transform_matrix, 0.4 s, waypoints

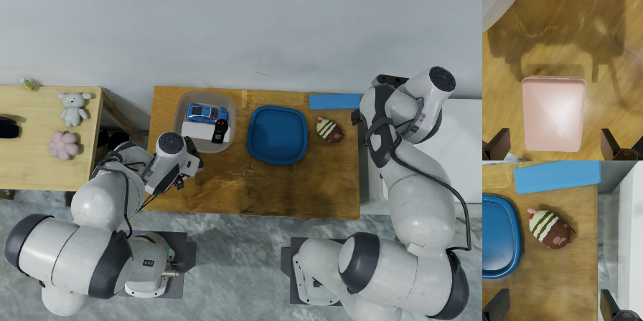R 438 -413 253, 0 14 -99, -3 -99 -14, 88. L 284 238 68, -9 17 -98, -86 -51 -1, 88. Camera 69 -19 1358, 21 0 -98, 4 -100 0
right matrix: 1.000 -0.028 -0.001 0.438 -0.028 -0.990 0.137 -0.413 -0.005 -0.137 -0.991 0.253; gripper: 0.088
left matrix: 0.499 -0.862 -0.088 0.284 -0.846 -0.507 0.167 0.238 -0.189 -0.009 -0.982 0.068; gripper: 0.088

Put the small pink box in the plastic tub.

left matrix: 0.467 -0.881 -0.078 0.290 -0.867 -0.474 0.156 0.237 -0.174 -0.005 -0.985 0.062
